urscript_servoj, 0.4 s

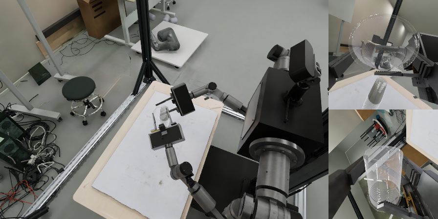R joints 107 -118 -82 -93 35 59 66, 494 6 310, 69 69 -20, -57 35 -75, 52. L joints -83 -99 115 -116 -60 33 42, 475 41 333, 60 -78 16, -78 -53 34, 72. Camera 222 560 1111, 25 -56 -79, -91 -41 0
servoj([1.8594, -2.0639, -1.4354, -1.6196, 0.6194, 1.0367, 1.1510]) # right
rq_move(112) # right
servoj([-1.4446, -1.7207, 2.0151, -2.0226, -1.0514, 0.5833, 0.7412]) # left
rq_move(55) # left

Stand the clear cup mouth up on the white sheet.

rq_move(120) # right
servoj([-1.4636, -1.7435, 2.0227, -2.0030, -1.0248, 0.5817, 0.7306]) # left
rq_move(77) # left
